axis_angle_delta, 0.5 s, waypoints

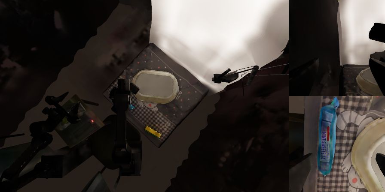R 415 -251 132, 15 4 -99, 78 -62 9, 86. L 403 -4 297, 74 -66 9, -66 -75 -4, 70. Camera 308 -357 1119, 12 0 -99, -3 -100 0

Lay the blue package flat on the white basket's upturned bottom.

right position: -0.9 2.7 0.4; rotation: -0.18 0.82 -0.55 7.8
left position: 0.0 -0.1 0.0; rotation: 0.02 0.99 -0.17 0.9; gripper: 7.0
